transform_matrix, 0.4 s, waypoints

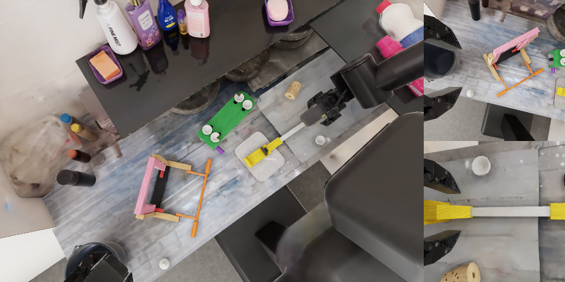R 214 -363 40, 0 -12 -99, 100 0 0, 67. L 181 430 336, 15 -14 -98, -96 -26 -11, 70. Camera 188 155 950, 18 -12 -98, -56 -83 0
right matrix: 0.001 1.000 0.001 0.214 0.993 -0.001 -0.121 -0.363 -0.121 0.001 -0.993 0.040; gripper: 0.067
left matrix: 0.242 -0.958 0.153 0.181 -0.954 -0.264 -0.144 0.430 0.179 -0.111 -0.978 0.336; gripper: 0.070

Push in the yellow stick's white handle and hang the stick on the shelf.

right matrix: 0.000 1.000 0.002 0.214 0.993 0.000 -0.119 -0.363 -0.119 0.002 -0.993 0.040; gripper: 0.000
left matrix: 0.242 -0.958 0.152 0.181 -0.954 -0.264 -0.145 0.430 0.179 -0.110 -0.978 0.336; gripper: 0.067
